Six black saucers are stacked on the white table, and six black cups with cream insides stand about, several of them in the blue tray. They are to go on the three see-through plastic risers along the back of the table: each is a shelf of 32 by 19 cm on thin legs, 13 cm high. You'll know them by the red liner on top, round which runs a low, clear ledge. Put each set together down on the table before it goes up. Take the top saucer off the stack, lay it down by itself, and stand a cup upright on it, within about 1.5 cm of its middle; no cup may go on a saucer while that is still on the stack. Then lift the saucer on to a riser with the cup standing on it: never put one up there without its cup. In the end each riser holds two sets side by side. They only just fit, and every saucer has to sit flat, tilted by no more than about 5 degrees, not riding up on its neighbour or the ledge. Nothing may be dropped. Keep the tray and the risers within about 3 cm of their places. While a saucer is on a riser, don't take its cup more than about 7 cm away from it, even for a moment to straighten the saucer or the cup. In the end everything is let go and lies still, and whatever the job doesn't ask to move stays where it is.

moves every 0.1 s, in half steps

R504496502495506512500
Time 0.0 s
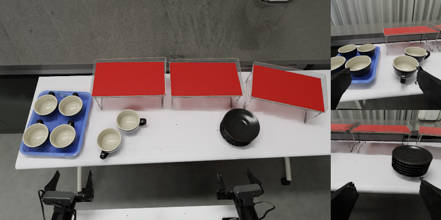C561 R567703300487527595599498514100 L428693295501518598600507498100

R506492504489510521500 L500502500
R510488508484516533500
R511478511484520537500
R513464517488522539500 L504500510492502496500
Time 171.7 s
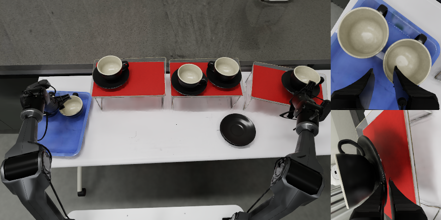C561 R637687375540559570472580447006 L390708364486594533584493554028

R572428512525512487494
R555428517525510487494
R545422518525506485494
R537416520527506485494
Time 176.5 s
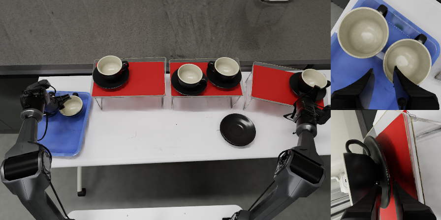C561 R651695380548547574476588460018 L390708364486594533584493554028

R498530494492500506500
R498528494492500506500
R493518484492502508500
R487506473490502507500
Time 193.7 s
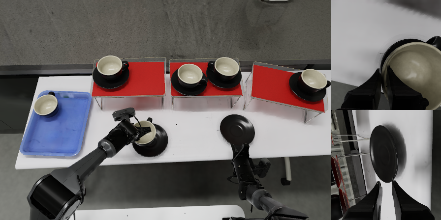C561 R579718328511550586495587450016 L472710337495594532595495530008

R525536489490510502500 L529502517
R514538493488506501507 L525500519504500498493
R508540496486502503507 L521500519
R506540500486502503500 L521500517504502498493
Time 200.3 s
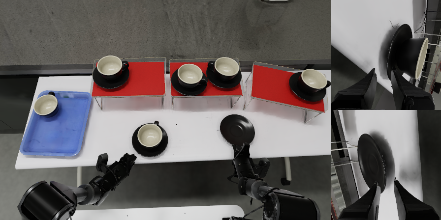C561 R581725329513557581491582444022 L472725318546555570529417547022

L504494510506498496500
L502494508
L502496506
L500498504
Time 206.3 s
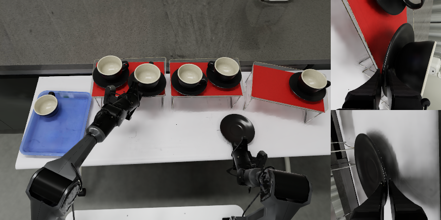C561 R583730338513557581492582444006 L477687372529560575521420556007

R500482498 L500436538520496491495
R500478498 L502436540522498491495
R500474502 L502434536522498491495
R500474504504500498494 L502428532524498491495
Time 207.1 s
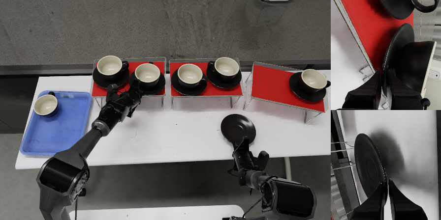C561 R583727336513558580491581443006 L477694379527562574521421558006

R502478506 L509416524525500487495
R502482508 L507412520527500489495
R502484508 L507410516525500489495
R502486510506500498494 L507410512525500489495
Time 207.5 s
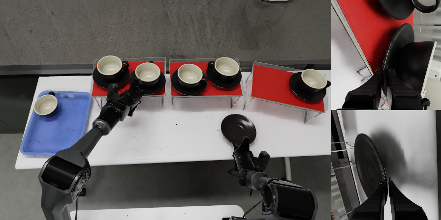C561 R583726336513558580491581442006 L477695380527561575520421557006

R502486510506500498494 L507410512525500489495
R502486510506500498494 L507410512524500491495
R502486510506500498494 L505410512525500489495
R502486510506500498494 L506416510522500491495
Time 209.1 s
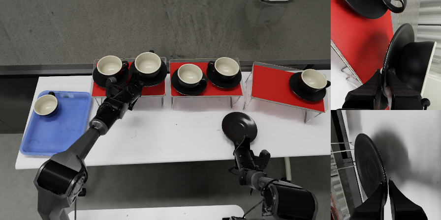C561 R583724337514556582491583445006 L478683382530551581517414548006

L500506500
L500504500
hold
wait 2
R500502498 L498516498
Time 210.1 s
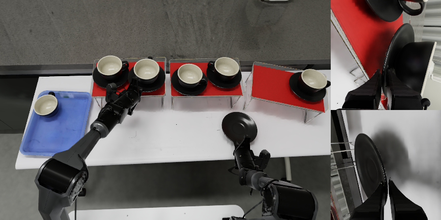C561 R583724337514556582491583445006 L476692380528554580517416551006

L500532502
R476500497500492500494 L502524504
R452498496500484500494 L502520504502502500495
R428496492502476500494 L500516502
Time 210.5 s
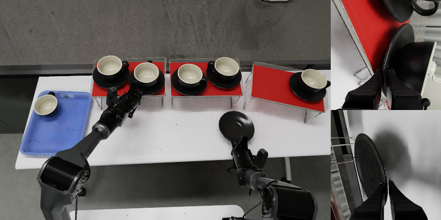C561 R579723338509555583494583445006 L476697380528554580517416551006

R416498488500472500494 L500516500
R440502489500478500494 L500510500
R438500493500478500494 L500508500
R430500495500476500494 L500508500
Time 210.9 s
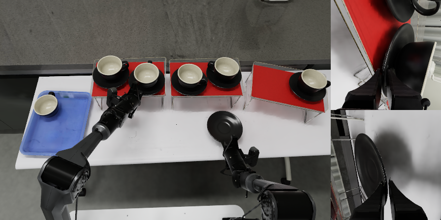C561 R568723337498555584502584445006 L476697380529552580516415550006

R442502493500480500494 L498508500
R440502495500480500494 L500508500498500502514
R432502497500478500494 L498508500498500502513
R444502499500482500494 L498512498496500502508
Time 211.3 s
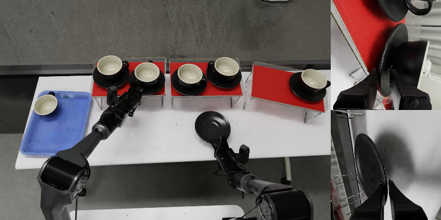C561 R556723336487555583510584446006 L477695381530549582515413547018

R440502499500480500494 L493514482490500506500
R432504499500478500494 L487506471488500505500
R446504499498484500494 L487506471488500505500
R440504495498482500494 L486508465486500505500
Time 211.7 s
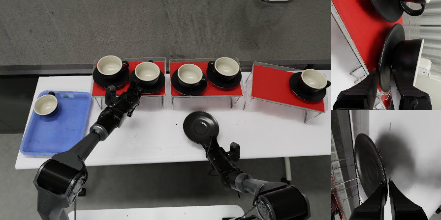C561 R547722335478554581516584448006 L476692380529550582517413547018

R432504493498478500494 L484510459486498505500
R448508491498484500494 L486518463486498503500
R445508487498482500494 L479534445482498505500
R439508485498480500494 L472548425480498507500
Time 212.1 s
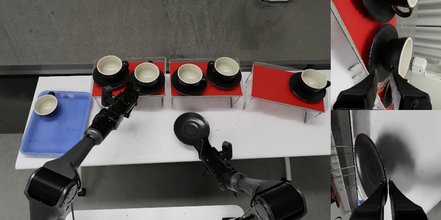C561 R539722334470554579520584450006 L474686375530548583515412545018

R445506487498482500494 L474552427480500507500
R445504487498482500494 L459554434481498511500
R445504483498482500494 L443558437481498517500
R443506481498482500494 L431564435479496521500
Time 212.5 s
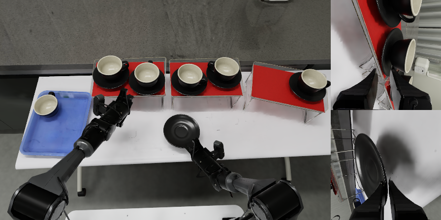C561 R529722331461554575525584453006 L469685365528550582517413547018

R441510481498482500494 L420568460477496527500
R443514483498482498494 L413574482474496531500
R445514485498482500494 L408580495472496535500
R460508492500488500494 L432578493471496527500
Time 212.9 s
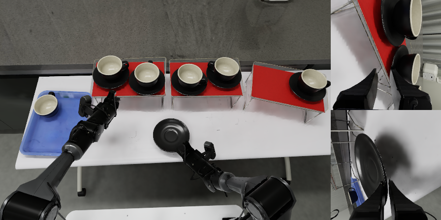C561 R520724328454555570531584455006 L455686363519554582527417549018

R462510494500490500494 L434576493469496524500
R456512496500490502494 L426574496469496526500
R450514496502488502494 L414578496466496530500
R464508498502492502494 L432580493469498524500
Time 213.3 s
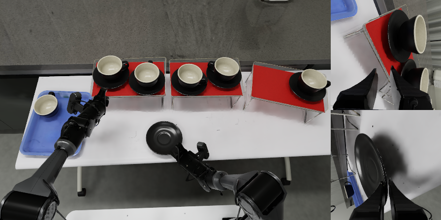C561 R513727326449556565535583457006 L442687365509560579535423554018

R478506501 L432580489467498524500
R488508501502498502494 L425580486465498524500
R490512504 L415580484461498526500
R494508504 L431576481465498522500
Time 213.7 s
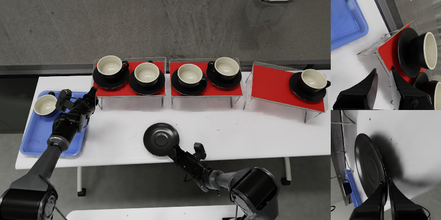C561 R511729326448556564536583457006 L430689366500565576543431559018

R496506504 L433576475463498520500
R498506504 L427578472461498520500
R498510504 L415578470459498522500
R500506502500500502494 L433576471461498516500
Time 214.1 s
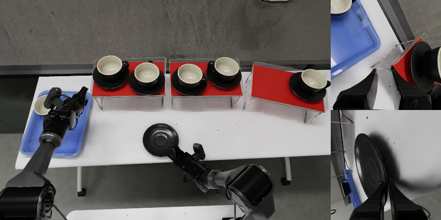C561 R510730326447556564536583458006 L420690365493569572548440563018

R500502502 L434576467461500514500
L428576462459500514500
L418576460455500516500
L440574463459498510500
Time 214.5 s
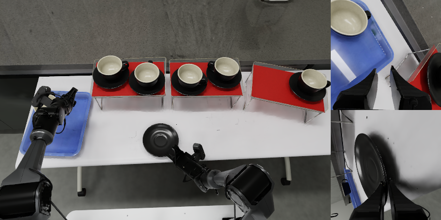C561 R510731326447555564536583458006 L406692363485574565554451569018

R500500500500500500514 L440574465458498508500
R500500502500500500510 L432574467456498508500
R500502500500500500506 L420574466453498510500
R504508496 L438572463458498506500
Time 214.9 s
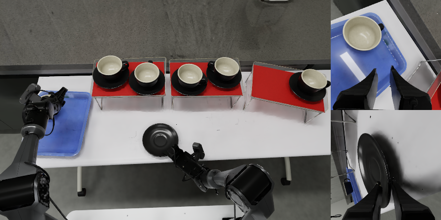C561 R509730327446554565535584459016 L396693363480578559556460573018

R508502490 L440572467456500504505
R513498485 L433572471454500504505
R517494481 L425574474452500504500
R517496483 L443572469458498500500
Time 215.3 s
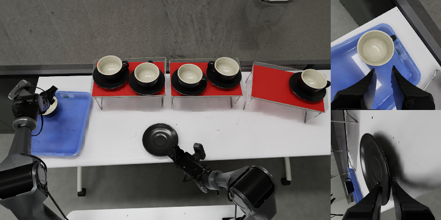C561 R510728326446553565534585460016 L382696364474583549558472577022

R519496479 L449572469458498498506
R521498479498502498500 L453570472460498496506
R521498479 L457568472460500494500
R519500481 L464568468462500494500
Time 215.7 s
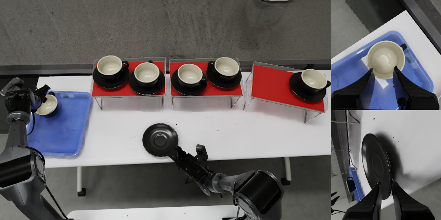C561 R512726323446552566534585460016 L373698365472586543559480578028

R517500483498502498500 L472566467464498492500
R515506485 L488562465466498490500
R515508485498502498506 L492558466468498490500
R515506487498502500506 L496556464470498491500
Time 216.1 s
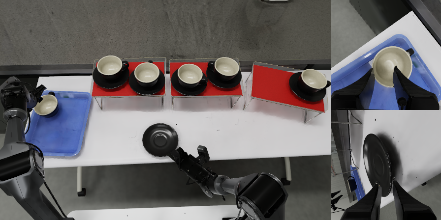C561 R513725322445551566533586461020 L368700366472588539559484579028

R515506487 L496556464470498491500
R515504487498502500500 L496556464470498491500
R515504487 L496556464470498491500
R515506487500502498500 L496556462470498491500
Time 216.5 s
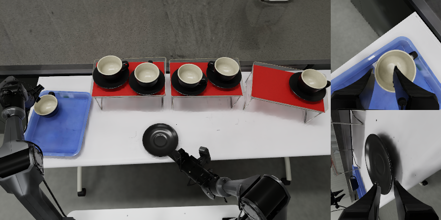C561 R514724321445550567532587462021 L365701367472589537559486579028

R513508489 L502554462472496491500
R510510491 L508550460473496489500
R508510492 L512548461475498489500
R508510492 L514548461475498489500
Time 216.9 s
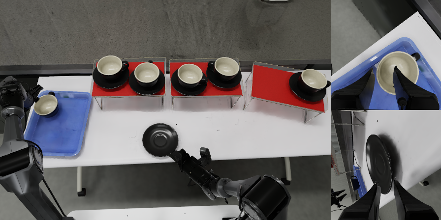C561 R514723321445549567531587462021 L364702367472589536559487579028

R508512492 L514548463474498491500
R508510494 L516548463477496489500
R504508496 L514542467478496491500
R502504498 L509530470482498493500
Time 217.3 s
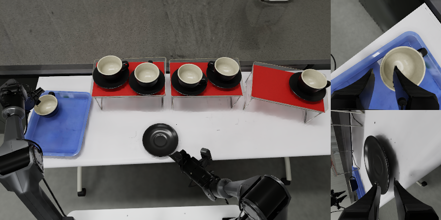C561 R515724320446550567532587462021 L365705364474591531559490580028

R502504498 L507520478488498495500
R500504498 L505512486492498498500
L502506494
hold
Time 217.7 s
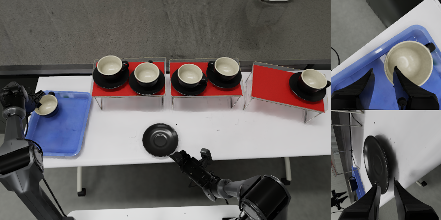C561 R515724320446550567532586462021 L365708362475593525558494581028

hold
hold
hold
L498518508502502500500
L495536516
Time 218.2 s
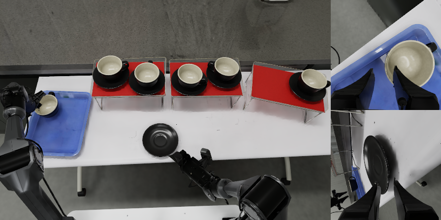C561 R515724320446550567532586462021 L365708361475594525558494582028

L491548520
L489550517
L489544515
L487538513
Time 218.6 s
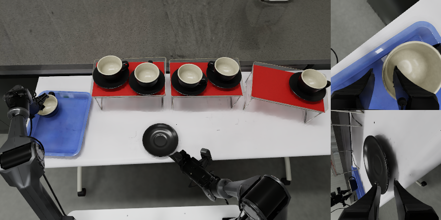C561 R515724320446550567532586462021 L364716364476594525558494581028

L492522510
L494510508
L496500504504500502472
L496496504504500502472
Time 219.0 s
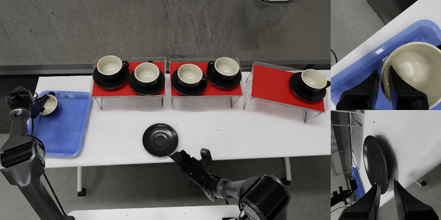C561 R515725320446550567533586461021 L364720365476594525558494581011

L496496504504500500486
L496494504504500500494
L498494504504502500494
L498494504502502500494
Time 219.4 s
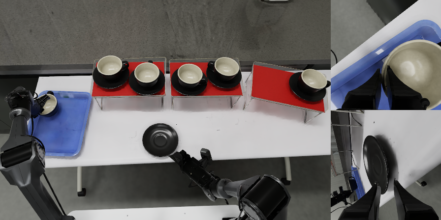C561 R515725320446550567533586461021 L363720365475594525559494581007

L498494504
L500494502
L498474504502500500494
L498454504
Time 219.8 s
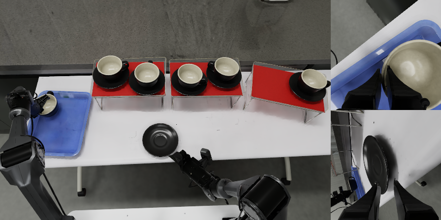C561 R515725320446551567533586461021 L363720364476594524559494580007

L502416500
L506384500
L529392483506502502494
L550412466506506502494
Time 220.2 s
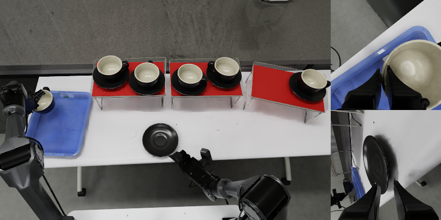C561 R515725320446551567533586461021 L364708362476594524559495581007

L558440459506506502494
L566468457504508502494
L568482455504510502494
L568486451506510502494
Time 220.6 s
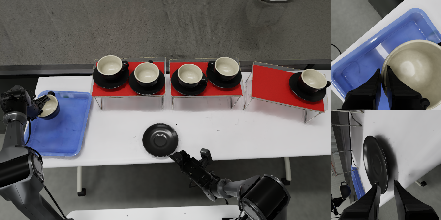C561 R515725320446551567533586461021 L374704353478594524563495578007

L546488470506506502494
L547492474506506502494
L554498469504508502494
L566504459502512502494
